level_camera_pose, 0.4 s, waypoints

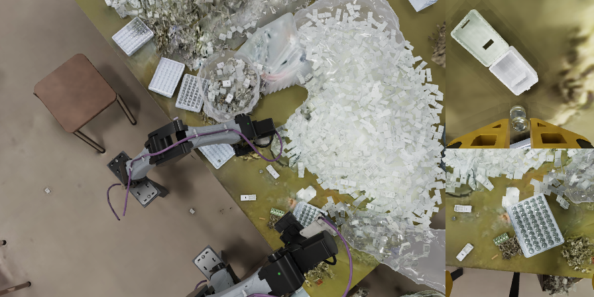R 224 1036 -33, 36 86 36, 69 1 -72, 93. L 65 1331 265, 0 100 0, 24 0 -97, 10. Camera 1357, 0 98 19, 100 0 0
R556759242536586536569501428093 L516833316500600500524500403010

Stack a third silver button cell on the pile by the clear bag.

L516834316499600500524500403005
